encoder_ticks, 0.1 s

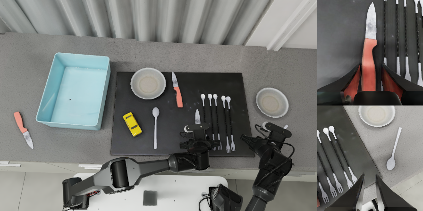R joints -31 53 -51 2 63 -2, 189 -393 130, 44 -23 -87, -46 -89 0, 18. L joints -78 129 -118 30 65 -91, 219 -197 22, 48 -19 -86, 6 -97 25, 35. Camera 0 -1 921, 38 -2 -93, 3 -100 3
1694,2646,1473,2067,2763,2031,18,1161,3514,706,2386,2793,1012,35

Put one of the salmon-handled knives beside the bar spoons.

1694,2646,1473,2067,2763,2031,22,1162,3441,728,2407,2798,1005,35
